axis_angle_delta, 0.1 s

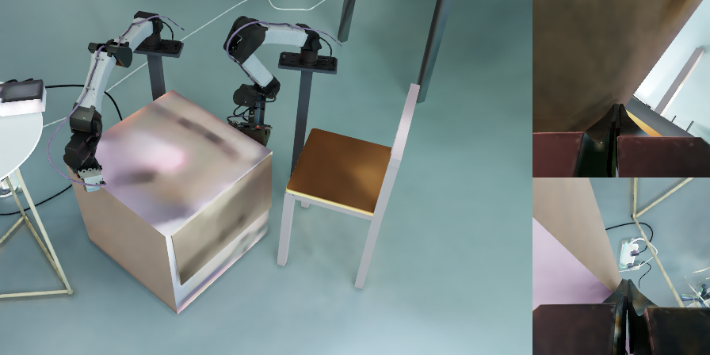R 517 -420 450, 8 -31 -95, 65 -70 29, 0. L 286 158 417, 72 2 -69, -58 55 -59, 0. Camera 1708 303 1802, -68 -6 -73, -12 99 4

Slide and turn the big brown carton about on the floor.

right position: -5.7 0.2 -0.7; rotation: 0.08 0.53 -0.84 8.7
left position: 2.6 -2.5 1.9; rotation: -0.25 -0.23 -0.94 5.7
